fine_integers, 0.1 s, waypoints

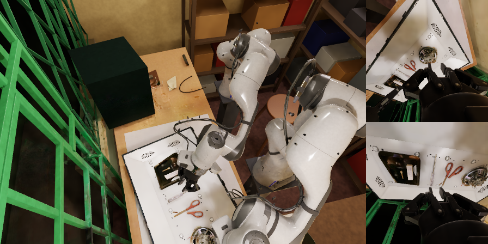R 461 323 166, 38 12 -92, -32 95 0, 31. L 391 585 211, 15 -9 -99, 50 87 0, 38. Camera 522 613 1147, -11 -54 -84, -98 21 0
46150,32261,16642,-4477,26978,861,3115,39143,58483,21119,7706,28743,-675,3806

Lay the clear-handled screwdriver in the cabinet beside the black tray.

46200,32251,16663,-4442,26906,916,3123,39099,58378,21174,7701,28740,-660,3785
